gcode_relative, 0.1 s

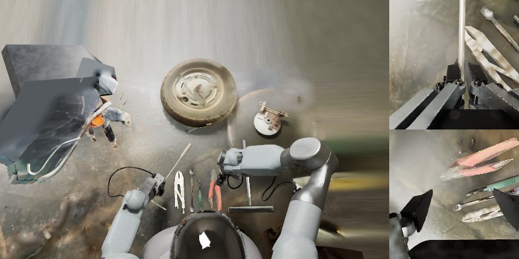R 406 -115 158, 5 9 -99, -93 36 -1, 80. L 393 167 92, 44 -32 -84, -61 -80 -2, 8. Camera 70 24 1612, 37 -1 -93, -3 -100 0

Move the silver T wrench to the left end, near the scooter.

T1 G91 G1 X0.1 Y-5.0 Z2.2 A-0.2 B-0.3 C-1.5 S79.9
T2 G91 G1 X-2.8 Y8.4 Z-1.5 A0.0 B1.2 C3.8 S0.0
